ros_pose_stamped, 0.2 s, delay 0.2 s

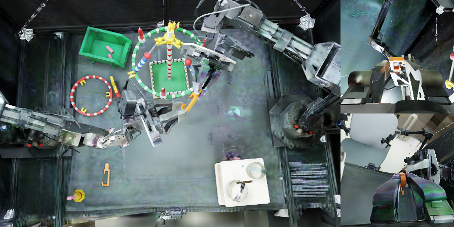R 35 -65 396, -92 30 -25, 11 82 57, 7. L -4 -19 359, 35 -93 3, 79 28 -55, 27. Camera -165 19 1052, 21 -1 -98, -4 -100 0
right_pose: {position: {x: 0.0348, y: -0.0651, z: 0.3958}, orientation: {x: 0.125, y: -0.781, z: -0.277, w: 0.545}}
right_gripper: {position: 0.0068}
left_pose: {position: {x: -0.0044, y: -0.0194, z: 0.3586}, orientation: {x: 0.216, y: 0.661, z: -0.560, w: 0.450}}
left_gripper: {position: 0.0266}

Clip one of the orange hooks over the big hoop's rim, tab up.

right_pose: {position: {x: 0.0359, y: -0.0650, z: 0.3955}, orientation: {x: 0.125, y: -0.781, z: -0.276, w: 0.545}}
right_gripper: {position: 0.0000}
left_pose: {position: {x: -0.0043, y: -0.0194, z: 0.3587}, orientation: {x: 0.216, y: 0.661, z: -0.560, w: 0.451}}
left_gripper: {position: 0.0475}
